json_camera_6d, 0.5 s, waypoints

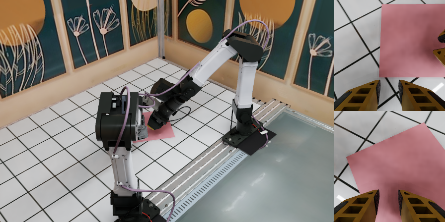R -62 50 1294, -59 54 60, 26 -57 78, 26. L -133 92 1228, -13 26 96, 98 -12 17, 26. Camera 853, -1 -81 -59
{"right": {"position": [-0.062, 0.050, 1.294], "rotation": [-0.765, -0.613, -0.195, 0.261, -0.573, 0.777], "gripper": 0.026}, "left": {"position": [-0.133, 0.092, 1.228], "rotation": [-0.160, -0.958, 0.236, 0.978, -0.122, 0.167], "gripper": 0.026}}

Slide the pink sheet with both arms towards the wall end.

{"right": {"position": [-0.023, 0.038, 1.327], "rotation": [-0.750, -0.637, -0.176, 0.301, -0.566, 0.767], "gripper": 0.025}, "left": {"position": [-0.083, 0.083, 1.259], "rotation": [-0.123, -0.962, 0.245, 0.988, -0.095, 0.123], "gripper": 0.026}}
